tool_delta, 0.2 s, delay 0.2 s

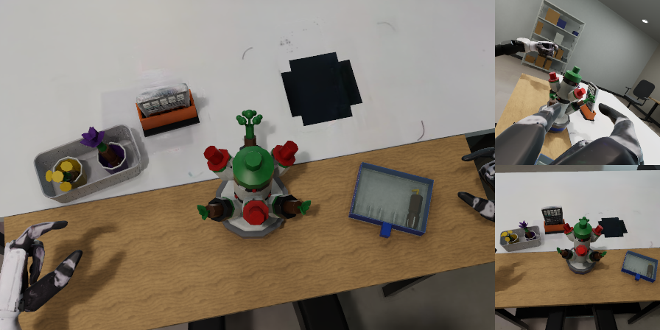R 315 754 258, -100 -6 7, 9 -43 90, 45, tips 1 89 169, 0 150 180, -12 94 122, -29 102 125, -46 105 121. L -248 759 167, 86 10 50, -37 -55 75, 37, tips -3 102 158, -3 163 162, 11 110 106, 31 106 108, 49 108 108. Camera 1005, 0 94 35, 100 0 0

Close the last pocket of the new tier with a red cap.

R500500500500500500504t500500500i500500500 L501503490495496496505t500501500i500500500r500500500
